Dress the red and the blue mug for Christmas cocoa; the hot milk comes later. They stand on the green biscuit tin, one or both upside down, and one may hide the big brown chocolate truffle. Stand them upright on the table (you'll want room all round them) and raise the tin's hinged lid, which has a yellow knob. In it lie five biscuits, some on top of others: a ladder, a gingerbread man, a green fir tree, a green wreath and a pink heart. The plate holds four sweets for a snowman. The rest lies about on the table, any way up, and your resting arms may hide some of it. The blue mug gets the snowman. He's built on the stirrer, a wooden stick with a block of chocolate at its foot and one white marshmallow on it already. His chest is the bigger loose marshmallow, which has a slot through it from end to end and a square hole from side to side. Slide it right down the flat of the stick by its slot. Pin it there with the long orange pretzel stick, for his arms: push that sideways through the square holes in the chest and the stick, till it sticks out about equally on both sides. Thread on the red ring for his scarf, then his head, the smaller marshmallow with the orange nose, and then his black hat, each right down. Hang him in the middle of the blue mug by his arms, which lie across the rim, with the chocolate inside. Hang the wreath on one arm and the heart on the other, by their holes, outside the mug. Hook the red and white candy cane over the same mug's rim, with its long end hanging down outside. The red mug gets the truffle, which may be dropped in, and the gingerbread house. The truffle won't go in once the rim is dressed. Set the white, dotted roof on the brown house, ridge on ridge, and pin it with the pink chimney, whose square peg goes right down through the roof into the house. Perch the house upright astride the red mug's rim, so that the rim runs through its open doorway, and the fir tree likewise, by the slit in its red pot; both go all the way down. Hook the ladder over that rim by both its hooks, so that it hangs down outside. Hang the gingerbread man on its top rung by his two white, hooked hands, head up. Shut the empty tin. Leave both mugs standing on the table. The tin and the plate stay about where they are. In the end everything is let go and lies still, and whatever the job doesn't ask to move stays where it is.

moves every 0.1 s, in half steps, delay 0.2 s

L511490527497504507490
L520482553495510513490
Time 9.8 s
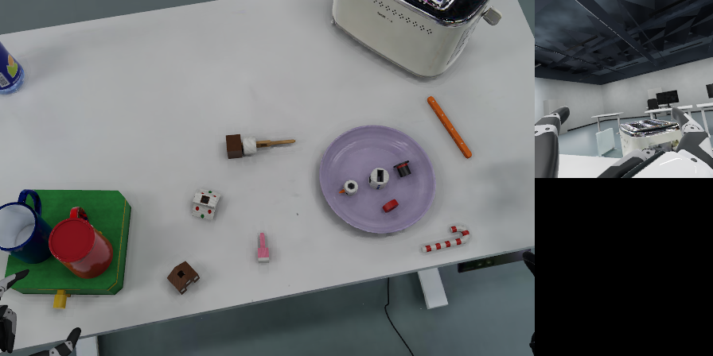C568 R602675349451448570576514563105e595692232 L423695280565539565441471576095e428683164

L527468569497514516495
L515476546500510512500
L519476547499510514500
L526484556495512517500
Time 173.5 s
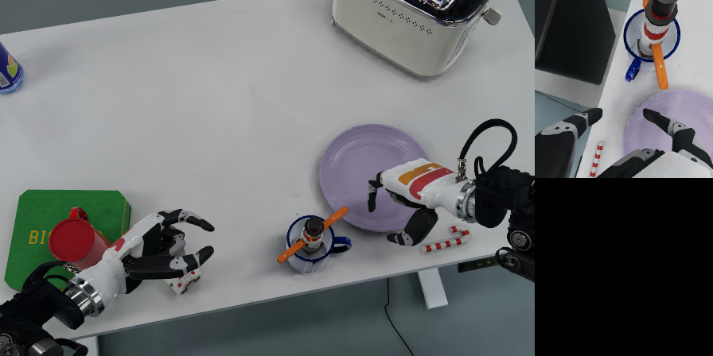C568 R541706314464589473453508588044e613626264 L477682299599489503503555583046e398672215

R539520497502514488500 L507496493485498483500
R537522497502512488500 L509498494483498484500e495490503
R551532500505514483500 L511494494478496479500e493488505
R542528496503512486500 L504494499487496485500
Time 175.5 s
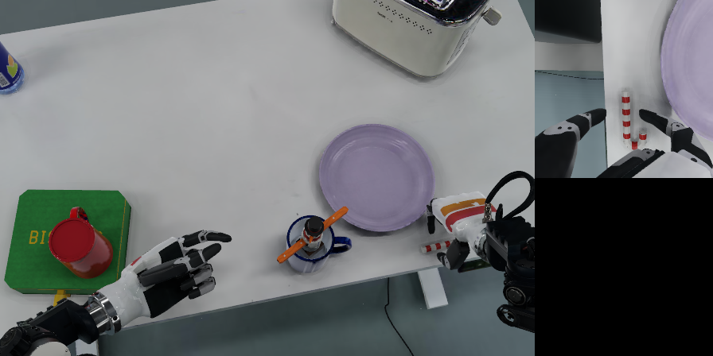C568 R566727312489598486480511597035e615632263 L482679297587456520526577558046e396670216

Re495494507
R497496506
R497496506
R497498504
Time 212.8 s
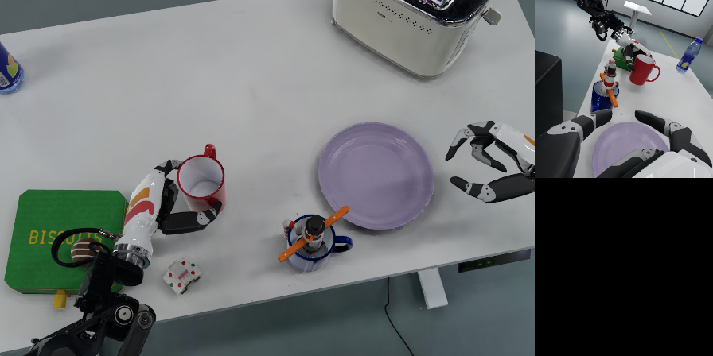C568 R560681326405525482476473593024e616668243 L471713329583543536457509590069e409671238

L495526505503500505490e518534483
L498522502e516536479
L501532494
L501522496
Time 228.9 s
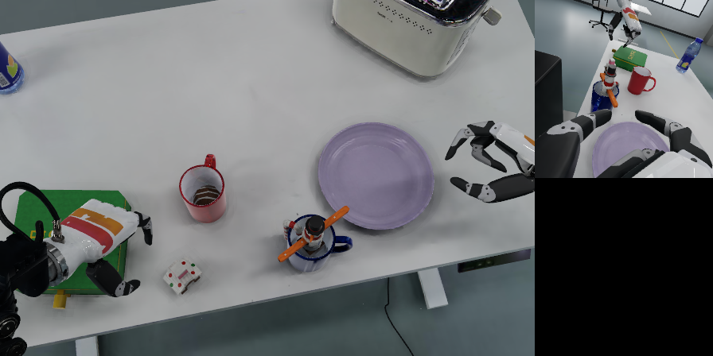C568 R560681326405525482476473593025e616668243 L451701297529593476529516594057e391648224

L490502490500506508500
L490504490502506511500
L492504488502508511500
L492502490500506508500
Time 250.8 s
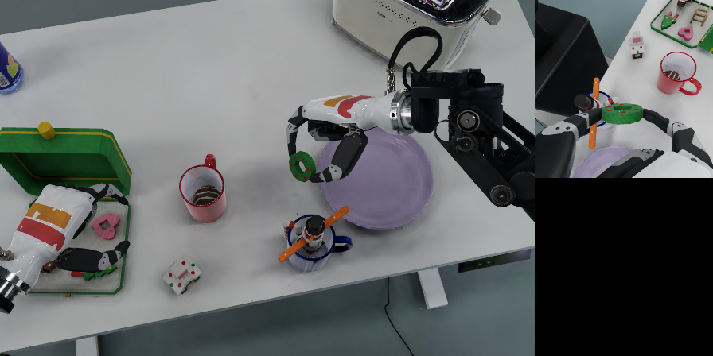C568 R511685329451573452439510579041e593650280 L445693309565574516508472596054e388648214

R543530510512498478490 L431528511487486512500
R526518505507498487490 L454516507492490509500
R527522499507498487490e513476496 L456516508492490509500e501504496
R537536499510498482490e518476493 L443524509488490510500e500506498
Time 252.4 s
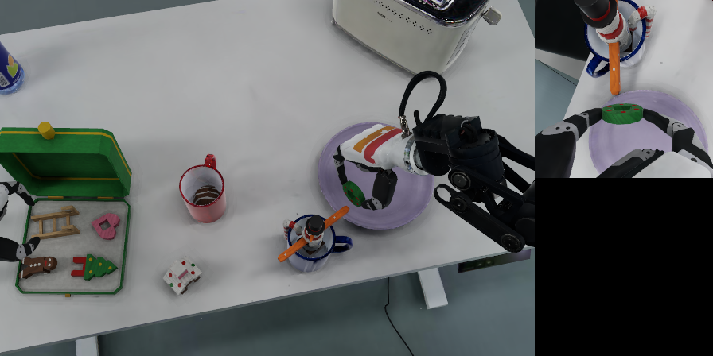C568 R531709327483593468441517579041e601645275 L406709314540591508487497599054e388647217

R501506494 L487506504
R503506494 L489504502
R503506494500500498490 L491504502498498502500
R503506496 L491506502
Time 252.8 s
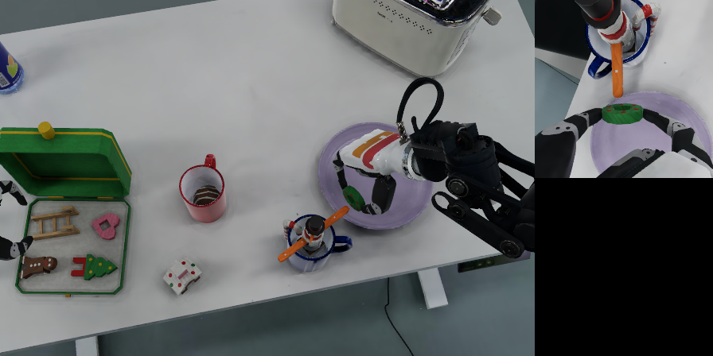C568 R531710325485594468442517579041e602645275 L403711315538592508485498599054e389648218

R501506496502498498490 L491504502498498502500
R501504496 L494504501
R501502496
hold
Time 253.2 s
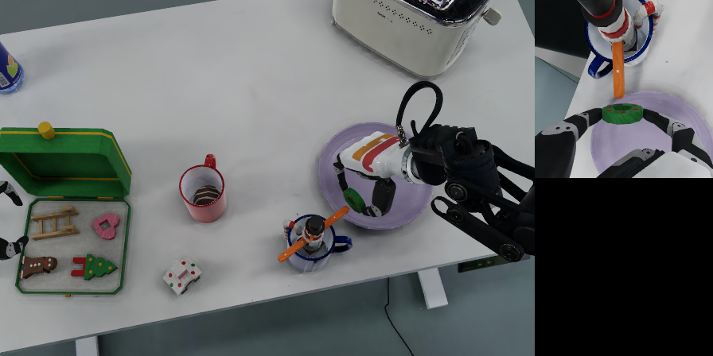C568 R531711325486594469441517579041e602646275 L401712315537593507483500599054e389648218

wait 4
R498500498
R494500497498502500490
R489500492
R484498489
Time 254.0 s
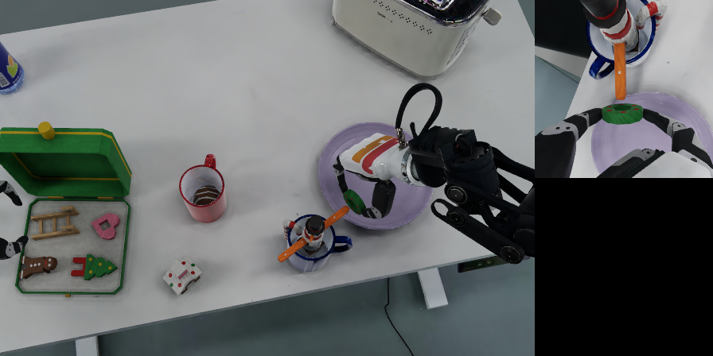C568 R532711324486594469442518579041e602646275 L401712315537593507483500599054e389648219

R480496488
R480498488
R480498488
R482498488
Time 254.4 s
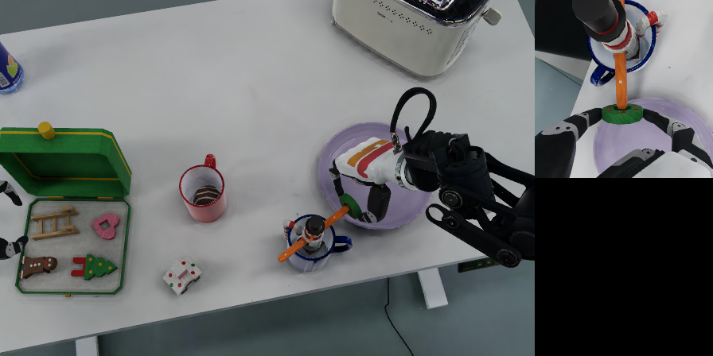C568 R530711323486594468442518580041e601646275 L401712315537593507483500599054e389648219

R487498491
R487498491
R485498491
R485498493
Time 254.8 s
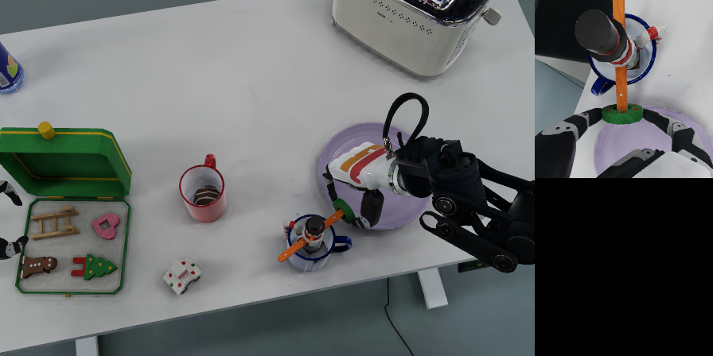C568 R527711321486594468442518580041e601647276 L401712315537593507483500599054e389648219

R487498493
R489498494
R491498496
R494498499
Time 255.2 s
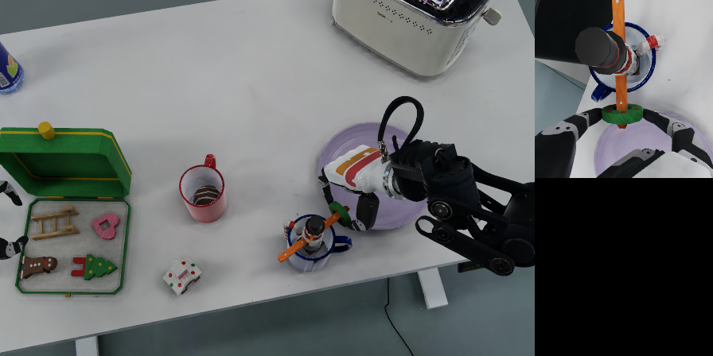C568 R526711319486594468442518580041e600647276 L401712315537593507483500599054e389648219

R496498499500500502521
R496498499500500502521
R496498499500500500518
R498498500500500500506
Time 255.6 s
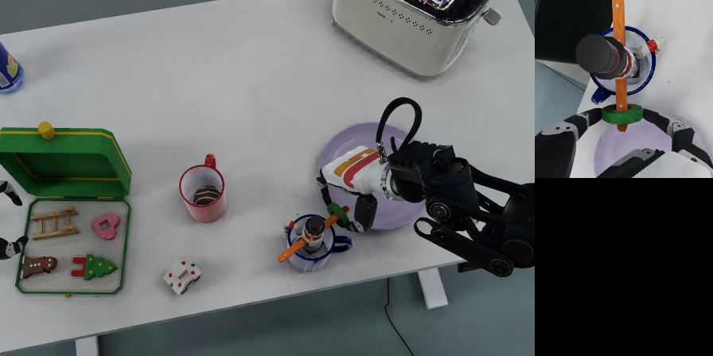C568 R525711319486594468442518580044e600647276 L401712315537593507483500599054e389648219

hold
hold
hold
hold
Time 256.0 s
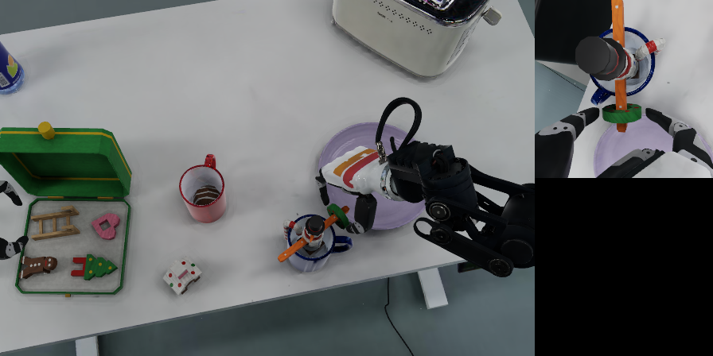C568 R525711319486594468442518580050e600647276 L401712315537593507483500599054e389648219

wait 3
R502484502500500500508
R503468507500500500508
R509444508497504504506
R511432504493508507500
R511450506495508505500
R511470498488512508500
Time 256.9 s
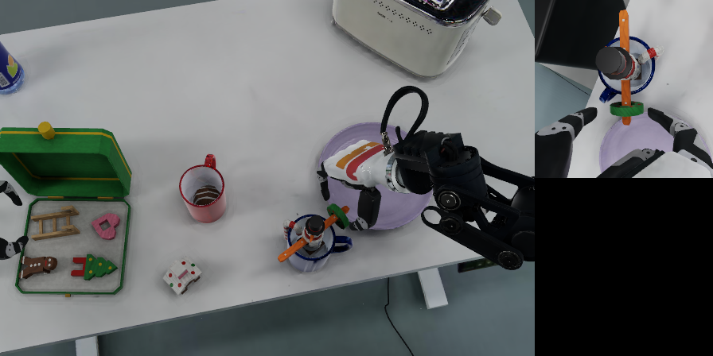C568 R525703319483592465443520580054e601644276 L401712315537593507483500599054e389648219

R515480485479518514500e521476486
R520480483476524518500e526474481
R522480484476524518500
R514488489484516511500 L501512506
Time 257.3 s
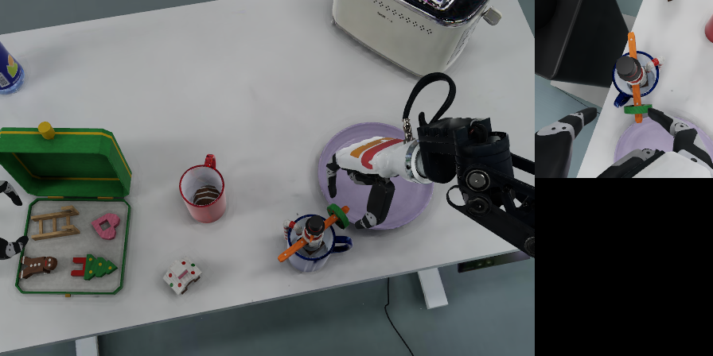C568 R526696316471586457449524582054e604640274 L401712315537593507483500599054e389648219

R511498498491508504500 L500522512
R504500499496504501500 L501526515
R504500499498504502500e502482498 L502520513
R504500499e502480498 L502516509
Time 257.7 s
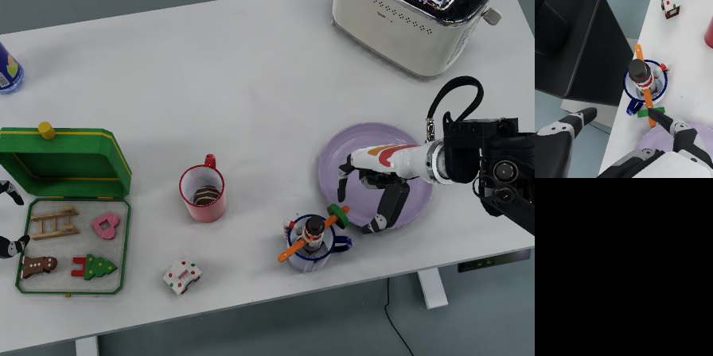C568 R528694314461578451454529584054e607638271 L401715317537593506483500599054e390650220

R506500501498502500500 L503512507
L501510506
R504502501498504502500 L501510506
L501510506
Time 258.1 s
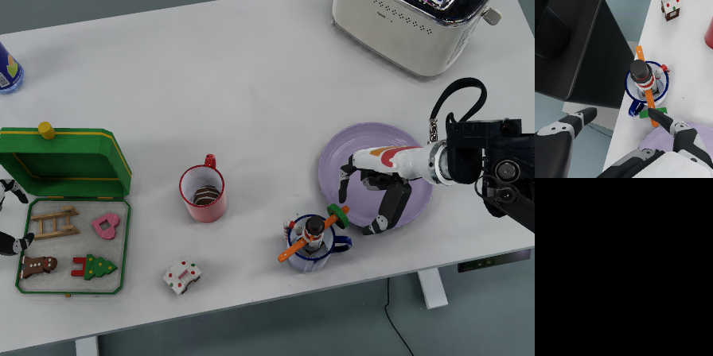C568 R529694314460577451455530584054e608636271 L401718318537593506483500599054e391652223

R504502499 L501510506
Re500484500 L501506504
Re498484500
hold
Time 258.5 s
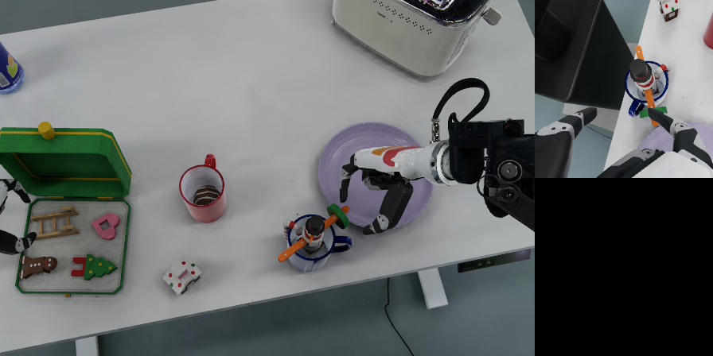C568 R529694314459576451456530584054e608635271 L401720319537593506483500599054e392653224

hold
hold
hold
hold
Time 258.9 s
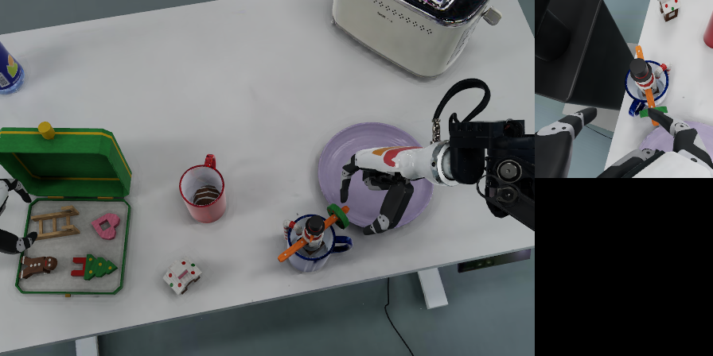C568 R529694314458577451456530584054e608634271 L401720319537593506483500599054e392653224

hold
hold
hold
L502522502
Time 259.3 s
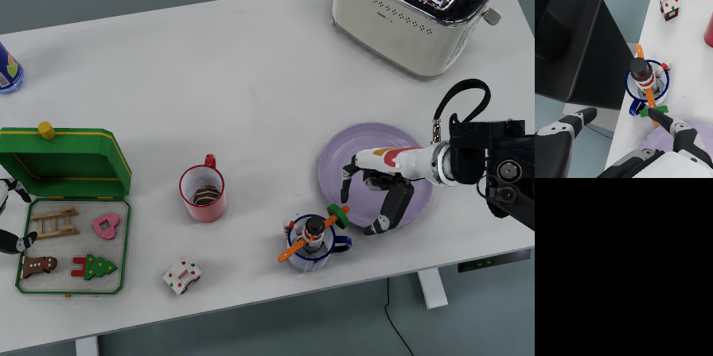C568 R529694314458577451456531585054e608634271 L401720320537593507483500599054e392654224

L501538504
L506544501
L506536501
L506530499
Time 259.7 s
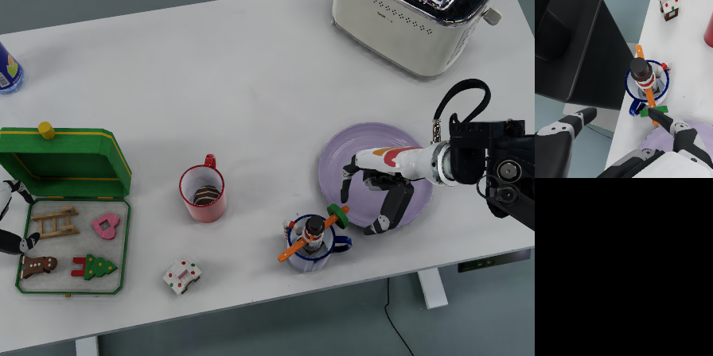C568 R529694314458576451456531585054e608634271 L401724320537593507483499599054e393656225

L504524499
L505518497
L502514498
L500512498498500500490
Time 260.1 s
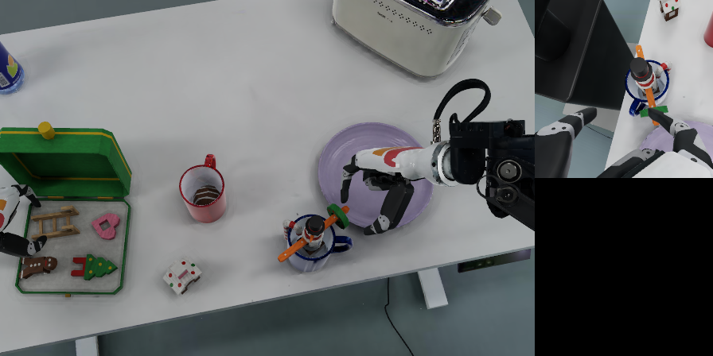C568 R529694314458576451456531585054e608634271 L402729321537593507483499599054e395659227

L500512498500500500490
L502512498
L503514496
L502510498498502500492
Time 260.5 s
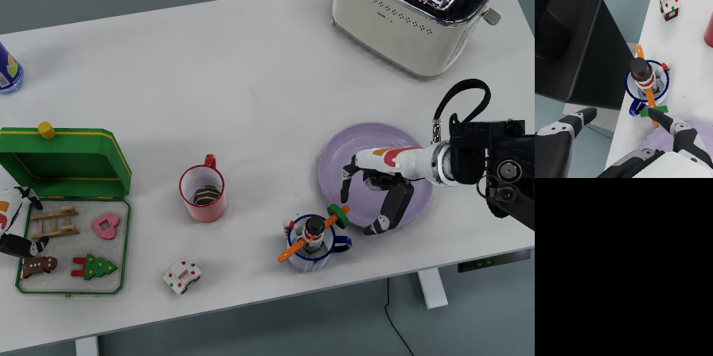C568 R529694314458576451456531585054e608634271 L402731321537593507483499599051e396660228

L502506498498502500492
L502502500500500500460
L502502500500500500460
L500502498500500500466
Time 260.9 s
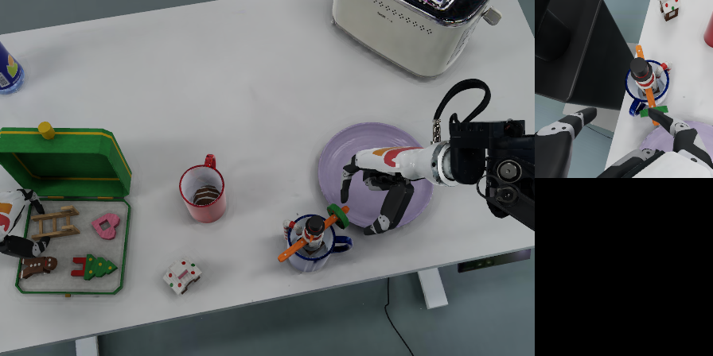C568 R529694314458576451456531585055e608634271 L402733320537593506484500599040e396661228

L500502498500500500466
L500502498500500500466
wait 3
R502492490488510508500 L500486498
R505486483477520516500 L501472496
R511488484474524517500 L498458498
R511490484475524515500 L500452500
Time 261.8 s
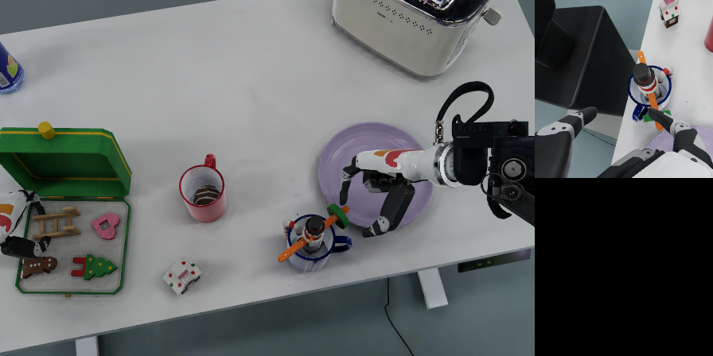C568 R529692312453571448458534584055e609633270 L403732320537593506484500599038e395660227

R510492482473522515500 L506448499504504503490
R507494483473522515500 L511444498504506503490
R507496485473524515500e511486484 L519450498505510505490
R507498483473522515500e511484484 L527456497509514506490
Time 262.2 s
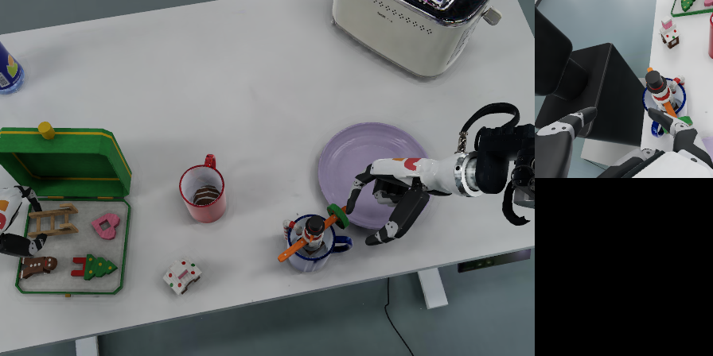C568 R530689308436554445467545583055e612633266 L405724318536593505486500599038e392655224

R503494484473522513500 L538464495509518506490
R501496486473522513500 L542468496509520508490
R501500484471522513500 L544472496509522508490
R501502484469522512500 L544472496509522508490
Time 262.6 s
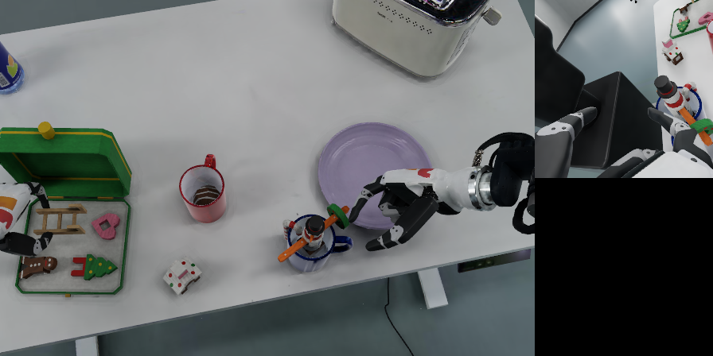C568 R530688305422534448474558577055e615631263 L411716317533594506497495600038e390651222

R499502484469520512500 L544474496509520508490
R497504483471520511500 L545474497509520506490
R495506483469522510500 L545474497509520506490
R495506483469522512500e503492494 L545474497511520508490
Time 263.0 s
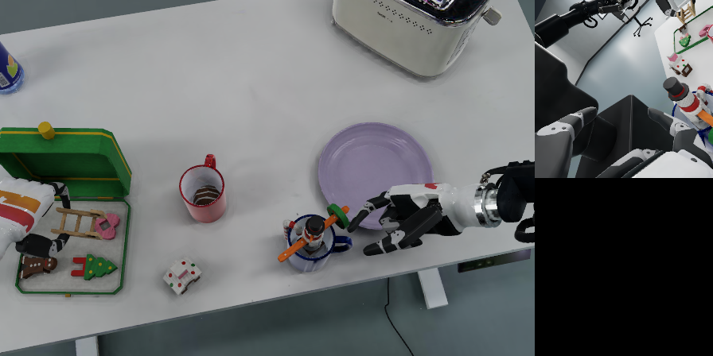C568 R529687302412515456479571567055e616631261 L420712316529596506512490599038e390649221

R493506484469520510500e500492498 L545474497511522508490
R490502488469518510500 L545474497509522508490
R489502486469518510500 L545474497509520506490e502504502
R489508486467520510500 L545474497509520506490e502504502
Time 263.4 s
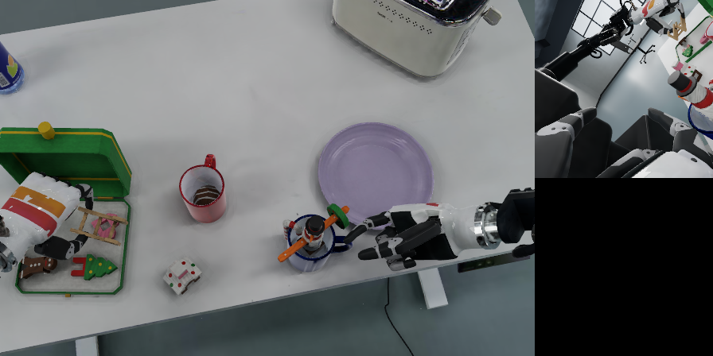C568 R527687300405499469482583553055e617631260 L429708314524597508528486595038e390648222

R485506485467518510500 L548482493507520505490
R485508485467518510500 L548478493507522507490
R481508484465516512500 L550474495509522508490
R478508486465516512500 L549474497509522506490
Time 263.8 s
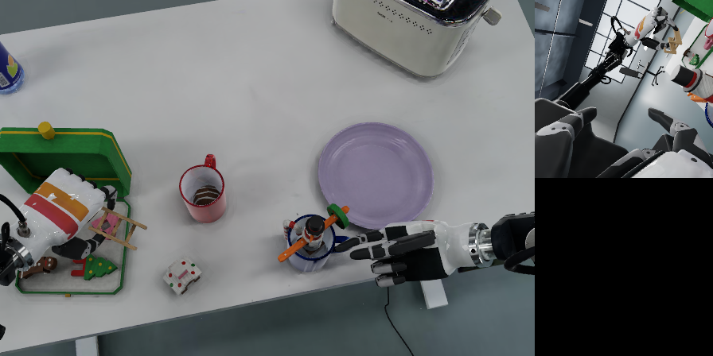C568 R525687298402486485481592535055e617632259 L438704313520597510542482589038e390648222

R474510487466514510500 L550476495509522506490
R472510486466514510500e489508516 L548474495509522508490
R470508488465514512500e486510518 L550474495509522508490
R467506490466512510500 L549474497509522506490
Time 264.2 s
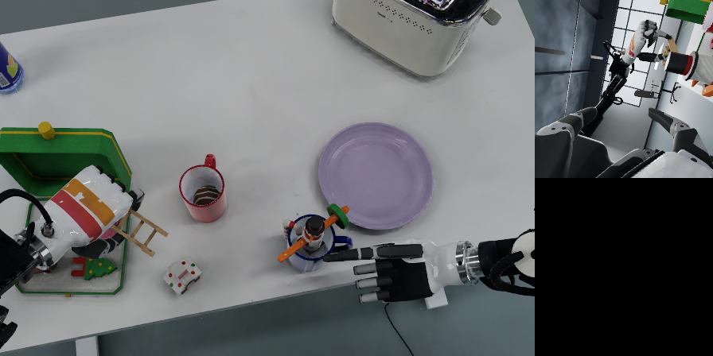C568 R520688296403476502477596514055e617635261 L447700312517598513556480581038e391647225

R465508489466512510500 L550474495509522506490
R466510487465512512500 L550474495509520508490
R463508489465512512500 L550474495509520508490
R463508491465510512500 L550474495509522506490
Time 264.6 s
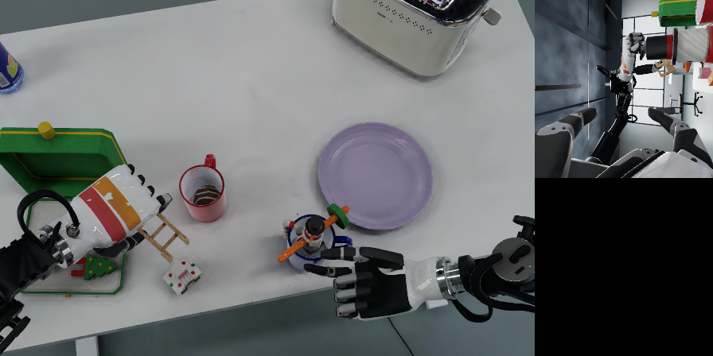C568 R514689295406471519470595493055e614637264 L456695311513598516568479570038e392646228

R463506493465510512500 L540480496507518505490
R465508493465512512500 L531484498506514503490
R465506493465514512500 L525486499504510503490e508508512
R465506491465512512500 L522488500504510503490e506508511
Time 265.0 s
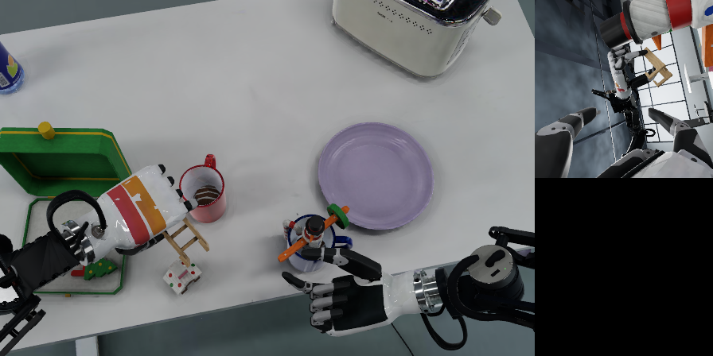C568 R507691294411471535461588473055e611642267 L465692309511598519577480560038e393645232

R467506492465512512500 L521492496502508502490
R469506494465512512500 L519492498502508502490
R469506492465512512500 L516490499504508503490
R469504492465512512500 L516490499504506503490
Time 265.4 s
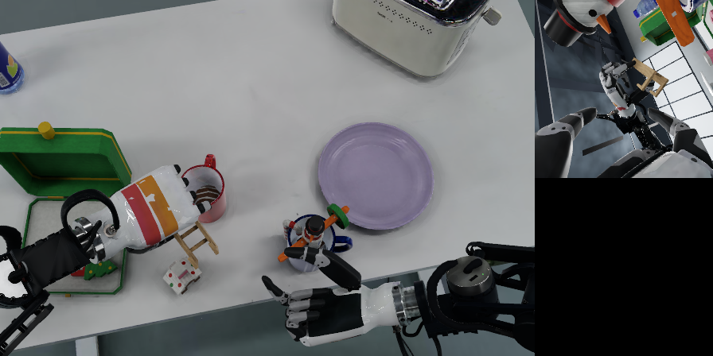C568 R501692293418475551450575456055e609648269 L468690309510598520581480555038e394646234

R469504490463512511500 L515490499504506501490
R471504490465512512500 L514492501502506500490
R473504491465510512500 L510494500502506500490
R473504493465510512500 L508494500
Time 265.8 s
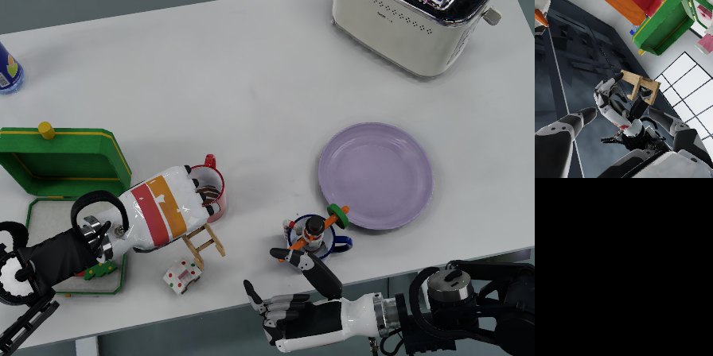C568 R495693292425484564441558444055e606653270 L471689308509597521584481551038e395645235

R473502493465510512500e487540491 L508494500
R477502493467510512500e490540490 L508494502502502500490
R485502495478506510500 L506496501
R486502499487504506500 L502496500
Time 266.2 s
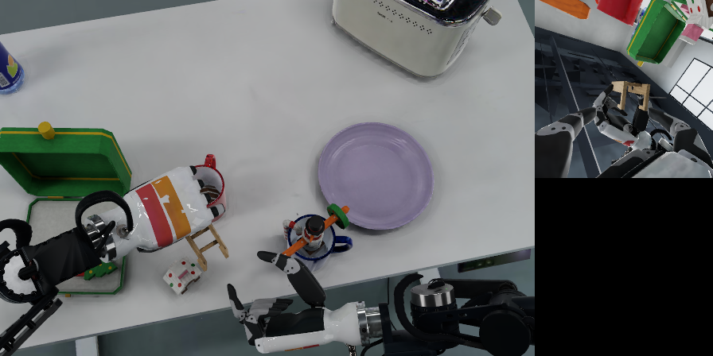C568 R491694291431496572432538437055e603659269 L472688308510597522585481549038e396645236

R487500504491504504500 L502498500
R487500504491502504500
R489502506491504504500
R489500506491504504500
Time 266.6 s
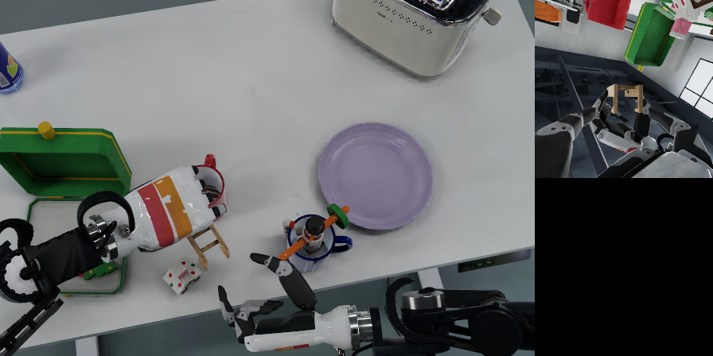C568 R488695291433501574429529436055e602662269 L473688308509597522585481549038e396645236

R489500504491502504500 L502498500
R493500503493502503500
R496500501
hold
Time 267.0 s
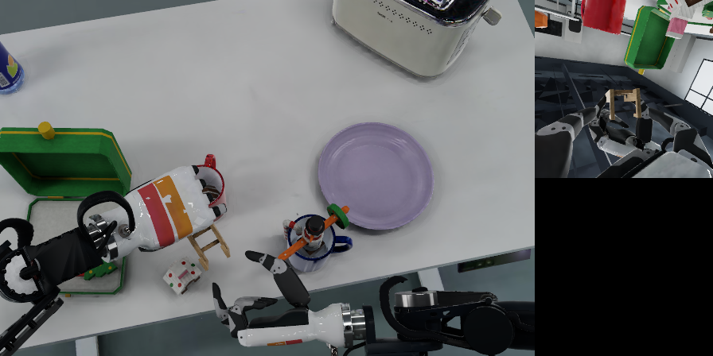C568 R486695292434504575427523436055e600664269 L473688308510597522585480549038e396645236

hold
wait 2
R489500514
R483500523500498500500
R481498525500496500500
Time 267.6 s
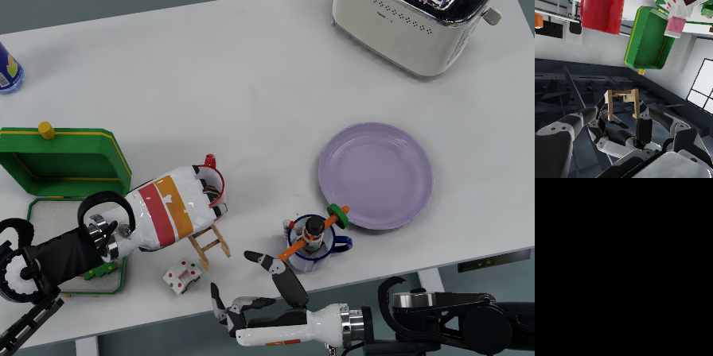C568 R486695292435505576427522436055e599664269 L473687308510597522585480549038e396645236

R484498519
R487498516498498502500
R490498508
R490496510500500502491e494512497
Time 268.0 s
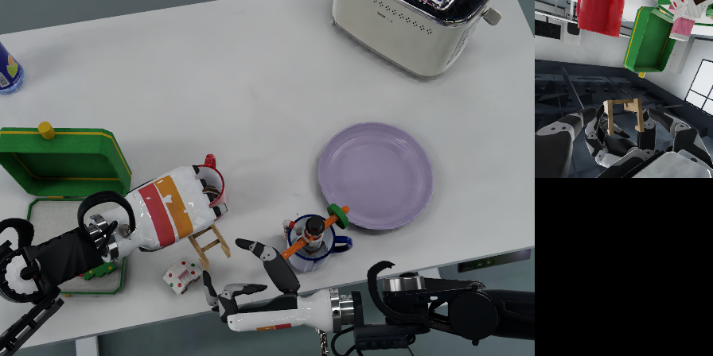C568 R483696296434506575428522434055e596665271 L473688308510597522585480549038e396645236

R490496510502500502491e493514497
R490502510
R490502508
R493498505500498500493
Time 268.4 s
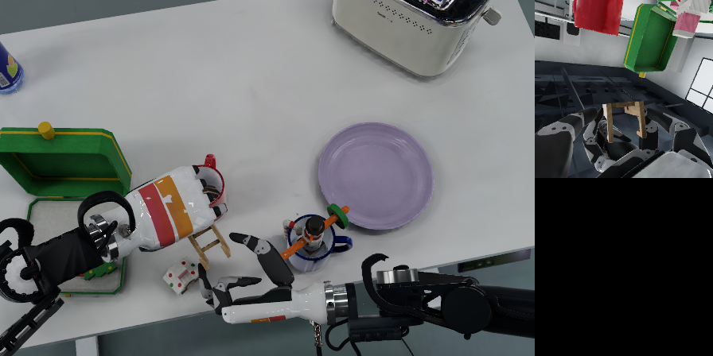C568 R481695299434505575428521434052e595666272 L473688308510597522585480549038e396645236

R498496502500498500492
R500496500500500500460
R500498500500500500460
R500498500500500500465
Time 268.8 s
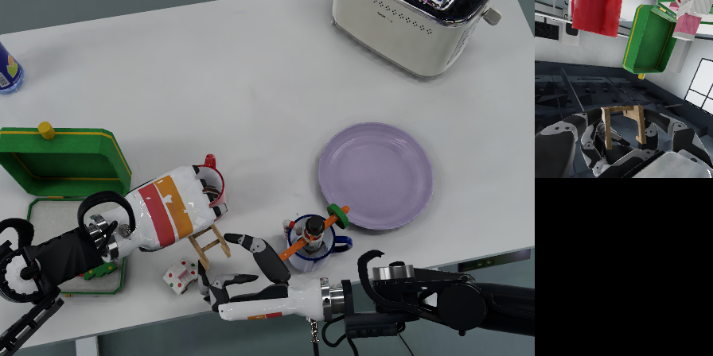C568 R480696299433506574428521434042e594667272 L473688308510597522585480549038e396645236

R500498500500500500465e501508494
R500498500500500500465e501508494
hold
hold
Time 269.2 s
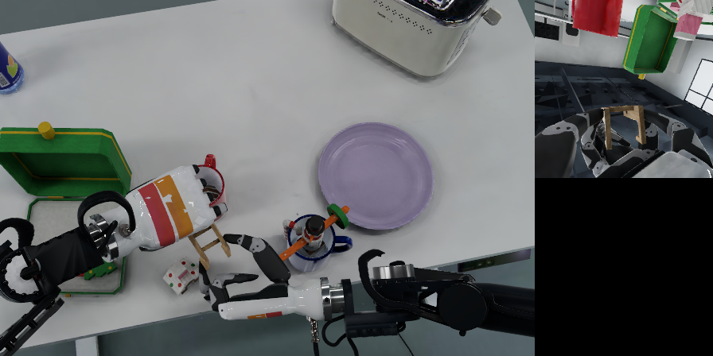C568 R480695299433506574428522434040e594667272 L473687308510597522585480549038e396645236

hold
L498500500500502502520
L500500500500502502520
L500500500500500500517
L500500502500500500506
